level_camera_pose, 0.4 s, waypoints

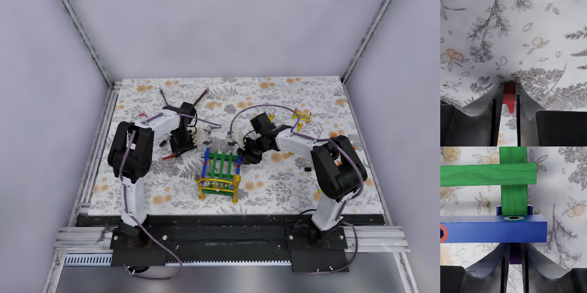R 82 914 473, -60 80 7, 16 3 99, 12. L -194 935 519, 2 100 -1, 27 -1 -96, 12. Camera 949, -2 86 51, 100 2 0
R521728368440580507516503599012 L452734380502600499527499404012

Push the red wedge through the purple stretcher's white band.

R521728368440580507516503599000 L449717382501600501548500412000
